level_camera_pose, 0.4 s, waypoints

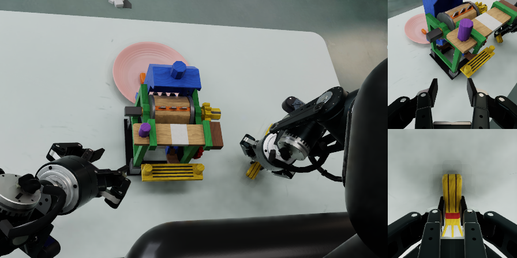R 385 832 389, 15 96 23, -84 0 53, 22. L 41 689 290, 47 67 57, 82 -8 -57, 49. Camera 857, 23 85 47, 96 -27 0
R596708347515596523416500553022 L510672322547567557582492443049

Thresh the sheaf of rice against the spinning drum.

R596710347515596523415501553006 L510672322547567557582492443050
